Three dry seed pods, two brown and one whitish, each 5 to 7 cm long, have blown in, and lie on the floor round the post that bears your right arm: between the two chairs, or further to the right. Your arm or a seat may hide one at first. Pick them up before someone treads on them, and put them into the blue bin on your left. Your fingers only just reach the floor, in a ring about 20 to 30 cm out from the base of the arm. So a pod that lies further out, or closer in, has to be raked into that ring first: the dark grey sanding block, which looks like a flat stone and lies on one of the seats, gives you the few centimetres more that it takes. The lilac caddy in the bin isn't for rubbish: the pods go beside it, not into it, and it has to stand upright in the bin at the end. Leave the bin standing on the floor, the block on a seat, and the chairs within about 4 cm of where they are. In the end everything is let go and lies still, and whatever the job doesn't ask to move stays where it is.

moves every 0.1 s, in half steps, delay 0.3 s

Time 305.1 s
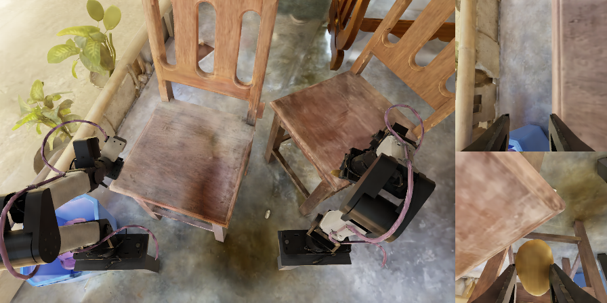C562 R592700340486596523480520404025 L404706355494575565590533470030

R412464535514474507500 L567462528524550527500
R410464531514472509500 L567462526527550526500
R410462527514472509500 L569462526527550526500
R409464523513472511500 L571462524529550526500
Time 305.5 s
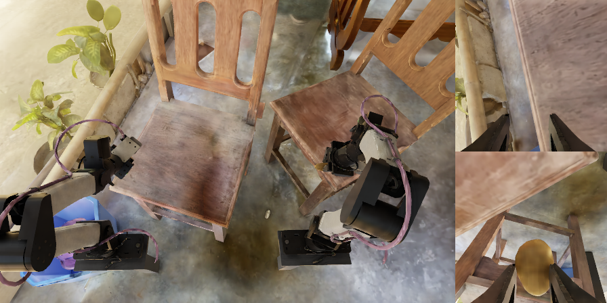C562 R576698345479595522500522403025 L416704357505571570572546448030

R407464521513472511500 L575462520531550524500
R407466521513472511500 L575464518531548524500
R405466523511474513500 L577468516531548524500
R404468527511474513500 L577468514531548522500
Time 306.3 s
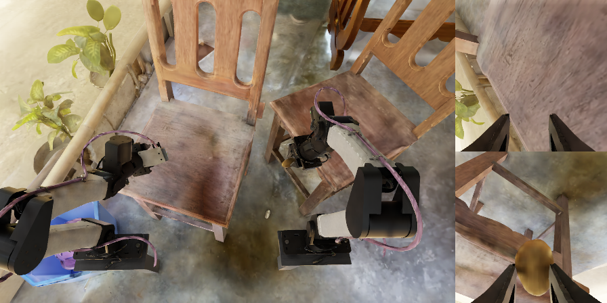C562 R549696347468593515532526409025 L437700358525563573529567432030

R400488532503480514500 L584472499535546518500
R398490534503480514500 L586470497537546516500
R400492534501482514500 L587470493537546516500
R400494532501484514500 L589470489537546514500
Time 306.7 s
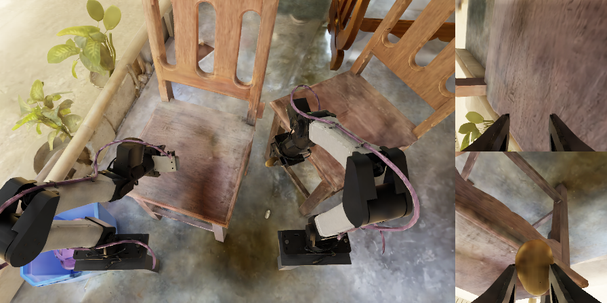C562 R535697348464593509544525414025 L450699356537560571504576435030

R400496532499486514500 L589470485539546514500
R400498532499488514500 L591468485541546512500
R428492526501492514500 L564468494534532506500
R435492524499494512500 L560464495532528502500
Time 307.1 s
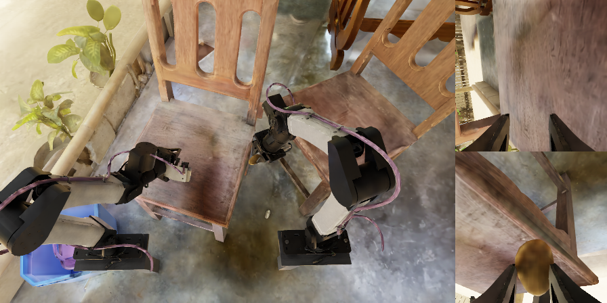C562 R521700352461592502554524419025 L462700352548556567480582446030

R439490523499496512500 L558462495532526500500
R433492524499494510500 L565466490530528500500
R445490513499496510500 L548468497524520497500
R453488511499496510500 L542464500524518495500
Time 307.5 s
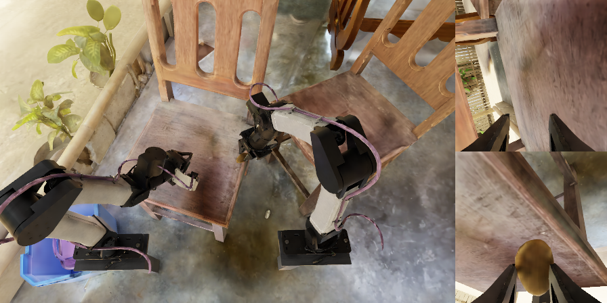C562 R511702355459591498558524422025 L471700348556553563465585460030

R457486514499498510500 L542462500522516495500
R457488514499498510500 L544464496522516495500
R459488510497498510500 L542466498520514495500
R461488508497498510500 L538466502518512493500
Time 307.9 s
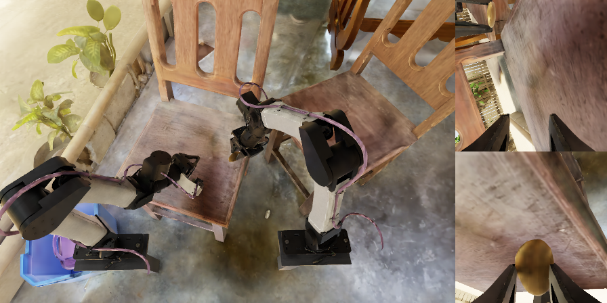C562 R504704357459591496560524423025 L477700345561551560458586471030

R463486510498498508500 L536464504518510493500
R463486508498498508500 L536464504519512491500
R464486504498498508500 L536464504517512491500
R472486500498498508500 L530466508515508491500
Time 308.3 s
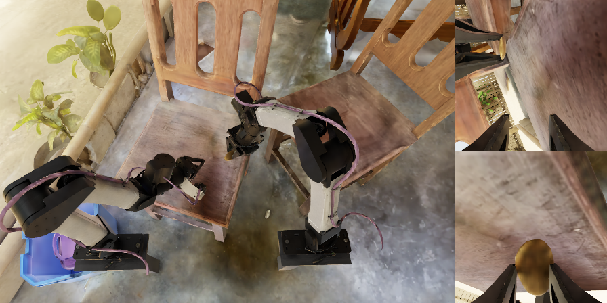C562 R501705358458591495560524424025 L479701343564550558454586476030

R478484499498500508500 L528464508513506491500
R482482501498500508500 L526466507513504489500
R482482501498500508500 L522468509511504489500
R482482501500500508500 L520468509511502489500
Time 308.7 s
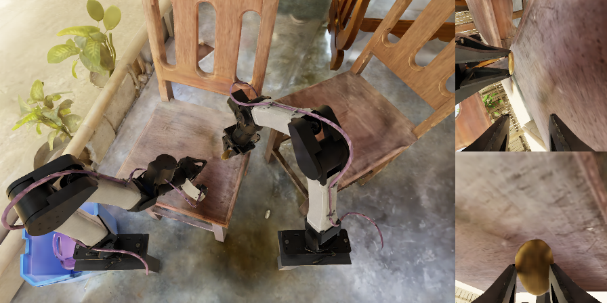C562 R499706359458591494561524425025 L481701342565549557452586481030

R482482501500500508500 L520468509511502491500
R486486501 L518472509509502490500
R488488501 L512480507506502494500
R494492500 L506490504
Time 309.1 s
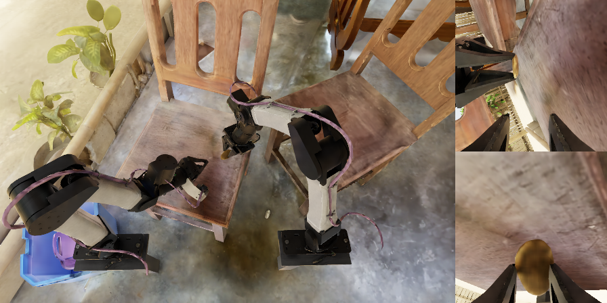C562 R498705359457590494561524424025 L482699342567547558453587483030

R498496498
hold
hold
hold
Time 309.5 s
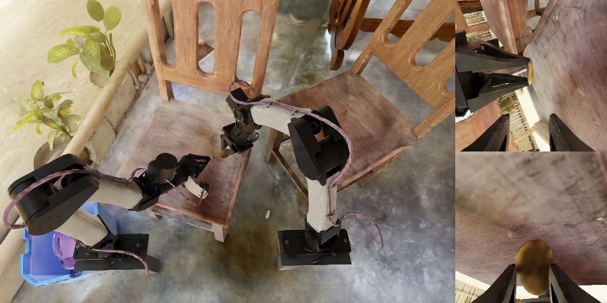C562 R496704359455589493560525424025 L484696343568543559456589486030

hold
hold
hold
hold
L498504498
L498504498
hold
hold
L498504498
L498504498
hold
L498504498
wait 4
L512506505
L525510513500498498500
L537514522
L545504527504498494500
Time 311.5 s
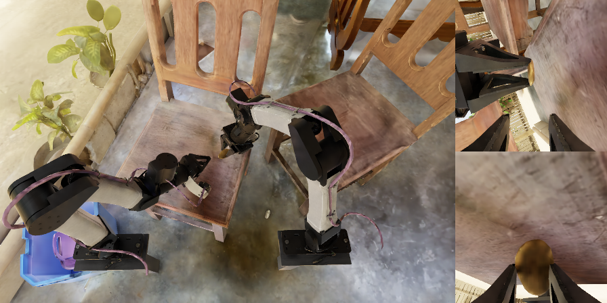C562 R497704359455589493560525424025 L484696343569543558456589486030

L535488524507498490500
L531482526507496490500
L527484524507496490500
L527488524506496492500
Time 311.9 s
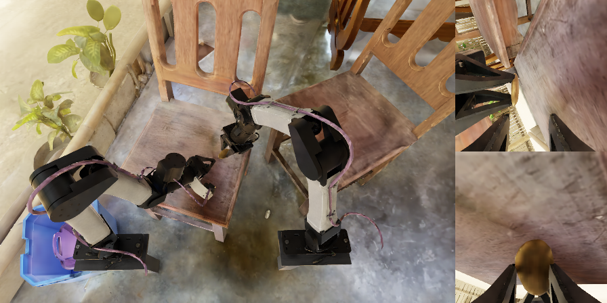C562 R497704359455589493560525424025 L489703345568547556453587484030

L519488517504496492500
L517486517504496492500
L517486519504496492500
L521488521504494494500
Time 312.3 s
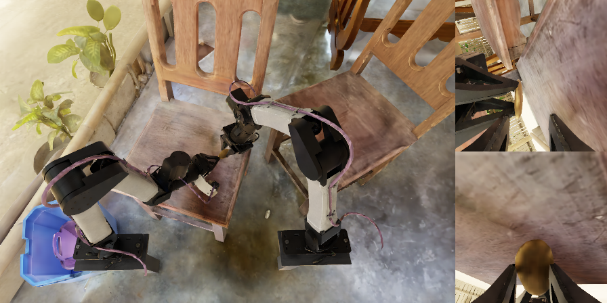C562 R497704359455589493560525424025 L491703347569546556453587485030

L519490521504494494500
L517488519504494494500
L511488515504496494495
L509486513504496494495
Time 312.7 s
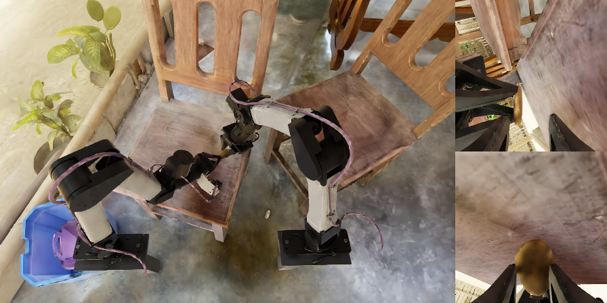C562 R497704359455589494560525424025 L493704348569546556453587485030

L507484510504496494492
L507484510504494494492
L505484510504494494492
L505488510502496494492
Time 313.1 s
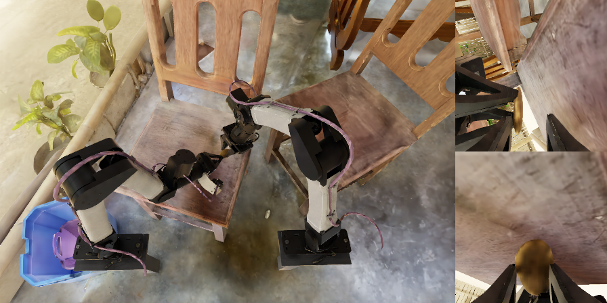C562 R497704359455589494560525424025 L494705349569546556453587485024

L504490508502496496492
L504492506502496496494
L500494504500496498495
L500498502500498498495
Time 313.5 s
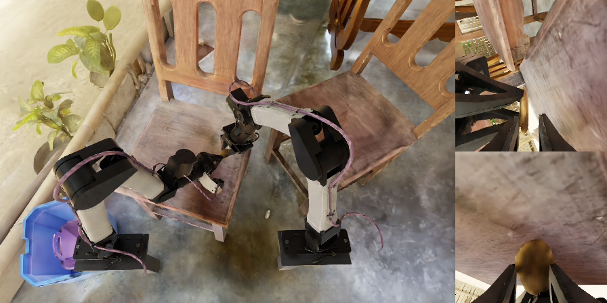C562 R497704359455589494560525424025 L495704350569545557455588486013

L500498502500500500495
L500498502500500500495
L500500500500500500495
L500498502500500500506
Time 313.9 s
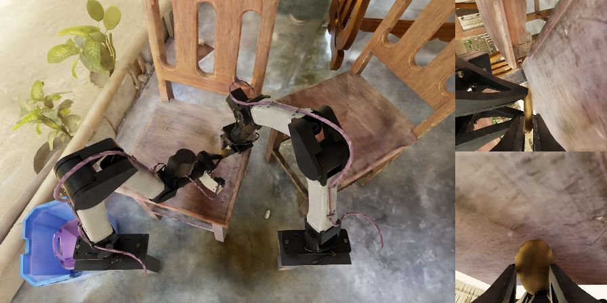C562 R497704359455589494560525424025 L495703350569544558456589486006

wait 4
R500500500498500500520
R500500500498500500520
R500500500498500500513
L498504496
L498504496
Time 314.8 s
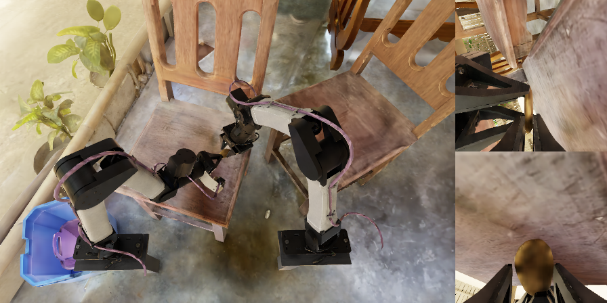C562 R497704359455589494560525424037 L495703350569543558456589486006

L498504496
R504492506 L485498487
R509484511 L471490478
R521476513 L447480475494494498500
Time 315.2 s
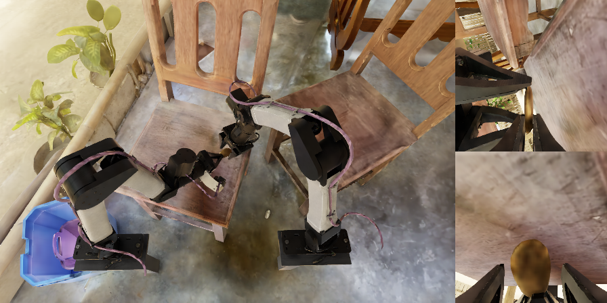C562 R497704359455589493560525424043 L496702351569543558456589486006

R531470516502500500500 L431472478490488495500
R547472515506502500500 L420474495482478491500
R555472511508502500500 L411484511477468489500
R562482505510502499516 L407498515471464486500
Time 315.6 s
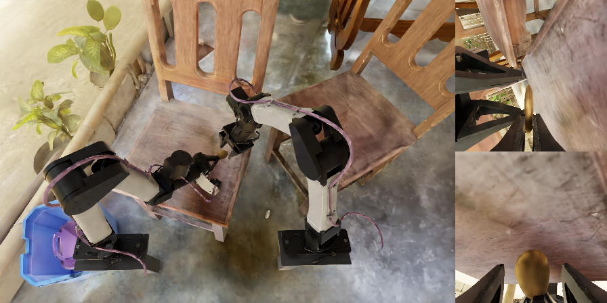C562 R498702359456589492560523424043 L490699347569543559457589485006

R568500494508502496516 L407506513467462486500
R569516490504502492509 L405508509465460484500
R569524492504502492500 L405506507465458484500
R564528498505502490500 L406508501465458482500
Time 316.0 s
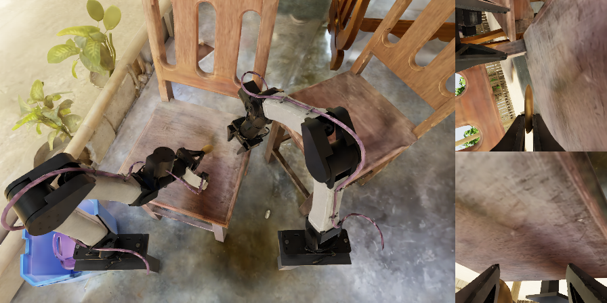C562 R506698361454589497558527423059 L477694350561544566468590470006

R562532498503502488500 L404514499463456482500
R558536497501502488500 L406520495463456480500
R558540495499500488500 L408522493463456480500
R556548493499500488500 L410524489465456480500
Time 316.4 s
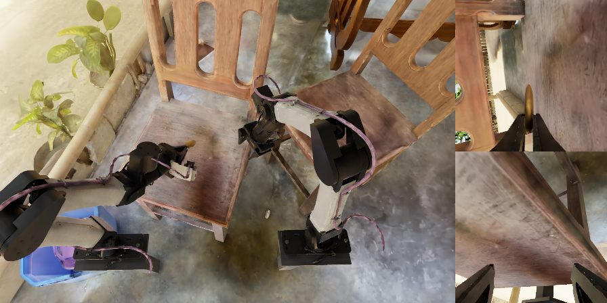C562 R515701359457590496556524421059 L466690353553546572483588456005

R555554491497498486500 L413524487465456480500
R551562489497496486500 L415526485467456478500
R547566489495496486500 L417528483467456478500
R545574489495494488500 L421528484469454476500
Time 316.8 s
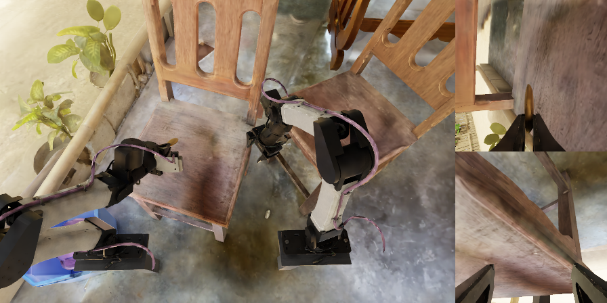C562 R522705358460592496556520419059 L453689355541550576504582443005

R543578486497494488500 L423526482471454476500
R539578488499492488500 L427526482473454474500
R537578488501492488500 L427524482475454475500
R531578492503490490500 L429522482475454475500
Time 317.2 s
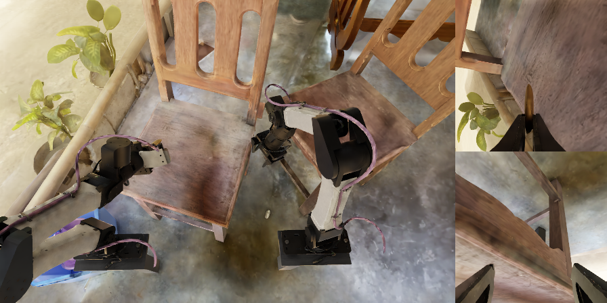C562 R527713356464593493557516419059 L440689355529556578527573438005

R531580492503490490500 L431522482477454475500
R528580494505488490500 L435520482480452473500
R526580493505488490500 L437516484481452473500
R526580493505488490500 L439514487485452473500
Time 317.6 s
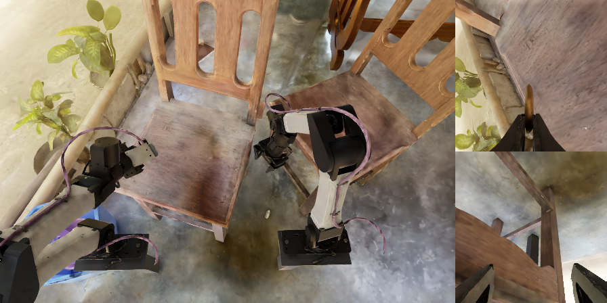C562 R530722354467594492560514421059 L428691354517561577550562440005

R526580493505488490500 L439510487487452473500
R527578491505488490500 L441508489489452473500
R529578492507488490500 L441508489489452473500
R529578490507488490500 L443510489491452473500
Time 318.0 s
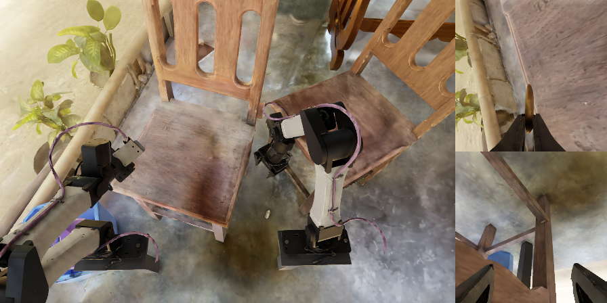C562 R532732353469595491564514425059 L418695352506567574571549450005

R529578490505488490500 L445512489491452473500
R527578489505488490500 L445516487491452473500
R527578489505488490500 L447516487491452473500
R529578488505488490500 L447516487493452476500
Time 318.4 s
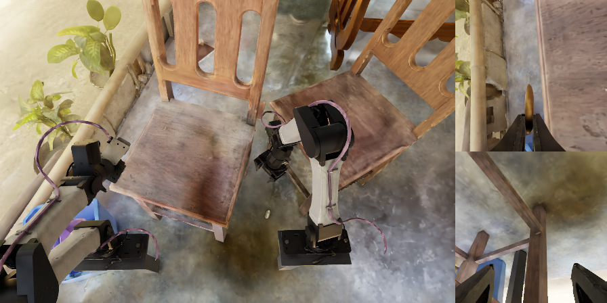C562 R533742352472596492568514428059 L407697350495571570587538468005

R529576486505488488500 L449516487493452476500
R529576486505488488500 L449518485495450476500
R529576486505488488500 L449518483495450476500
R529576486505488490500 L451518481495450476500
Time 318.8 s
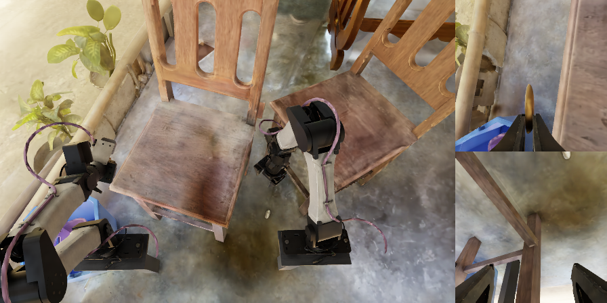C562 R535753351474596492573514433059 L397701347486576563597525492005

R529576486505488490500 L451520481495450476500
R527574489505488490500 L451522481497450476500
R526572493505488490500 L453524479497450476500
R526572495507488490500 L455524479497450478500
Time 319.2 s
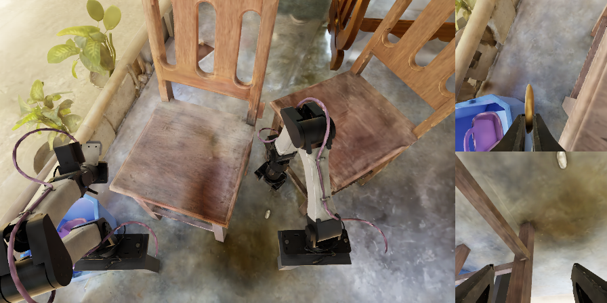C562 R537763349477597492576513437059 L389704344479581555598514517005

R526572493507486490500 L457522484499450478500
R529574488505486488500 L455522483499450478500
R529574486505488488500 L455524483499450480500
R529572486503488488500 L455526483499450480500
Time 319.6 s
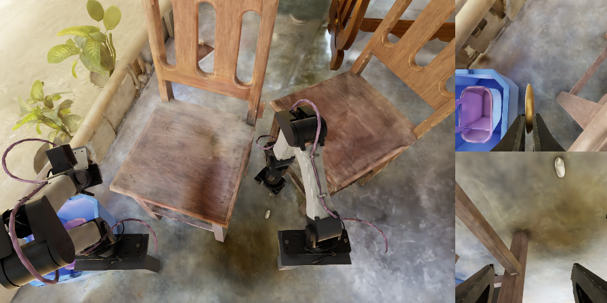C562 R538772349479598493579512440059 L382709339476585547592505539005

R529572486503488490500 L459528482501450480500
R529572486503486490500 L459528480501450480500
R531572482503486490500 L459530480499450480500
R531572480503488488500 L461532482499450480500
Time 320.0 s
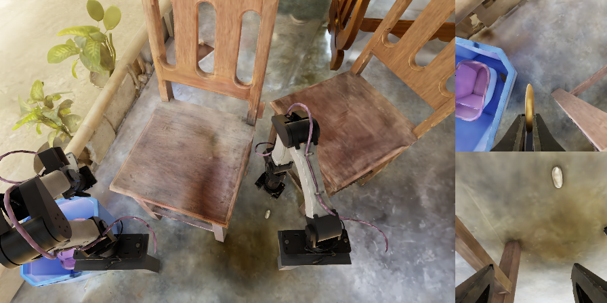C562 R540781348482598494583511445059 L375714335474589537579498561005

R531572478503488488500 L463534480499450480500
R531570478501488488500 L467536478499450480500
R531570478501488488500 L467538476497450480500
R531570476501488488500 L469542476497450480500
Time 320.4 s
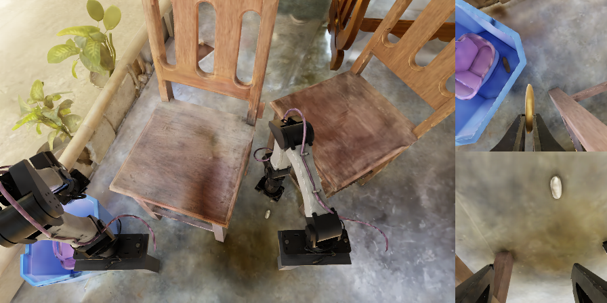C562 R541791347484599495586511450059 L368720331475593527560493580005

R534570474501488488500 L469544474497448480500
R534570470499486488500 L472546470495448480500
R534570470499486488500 L474546470495448480500
R534570470499488488500 L476548471493450478500
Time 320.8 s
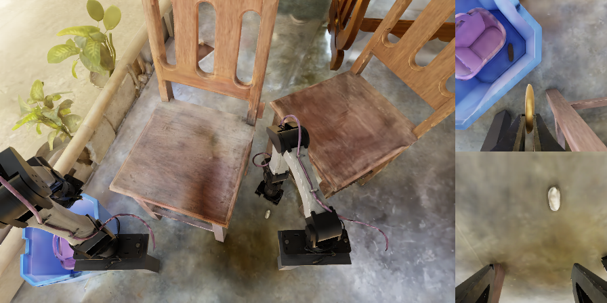C562 R543801347487599496588510454059 L363727326478596518537491593005

R534570470499488488500 L480550469493450478500
R534566468499488488500 L484550467493452478500
R534558468499490488500 L494544468493456480500
R532550468497490488500 L500538470493464482500
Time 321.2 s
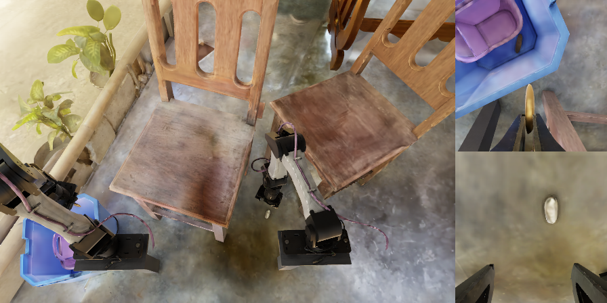C562 R544811346490599496591508460059 L357734322483598510511492599005

R530534470497494490500 L505526478493476484500
R528530470497494490500 L507522478493480486500
R528528466497496490500 L509520478493482486500
R528532466495496490500 L513524475493482484500
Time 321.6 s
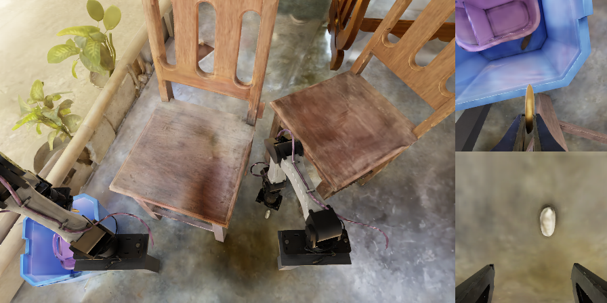C562 R546819345492600497593507464059 L353740318488599505490494599005

R528532462495496490500 L516524473493482484500
R528530464495494490500 L515524475493482484500
R528528462495494490500 L515522477493482484500
R528526462494496492500 L517520479493486486500
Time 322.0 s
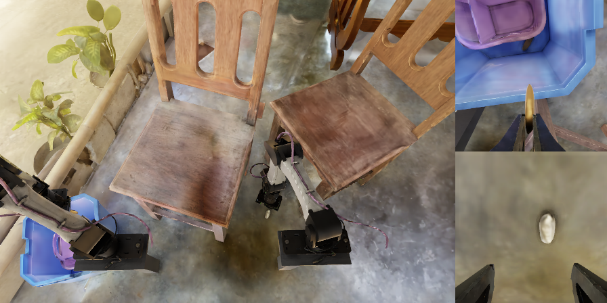C562 R546821346493600498594506465059 L351742317490599503481495598005

R526522461492496492500 L521516481495490486500
R526516463492498492500 L523512481495494488500
R524514465494498492500 L523510483495496488500
R524512463494498492500 L523510483495496488500
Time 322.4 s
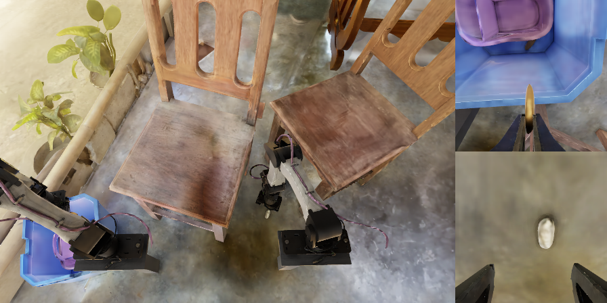C562 R547824345494600498594506467059 L350745316492600502474496596005

R526512461492498492500 L523510483495498488500
R522510469494500494500 L523510483495498490500
R515508479496500496500 L521508485495498490500
R507502488 L515504491496500494500
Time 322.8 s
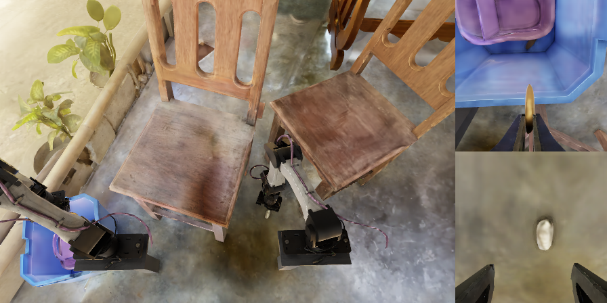C562 R548825344495600498595504468059 L350745315493600501473497596005

R502500496 L510502495
L504500498
hold
hold
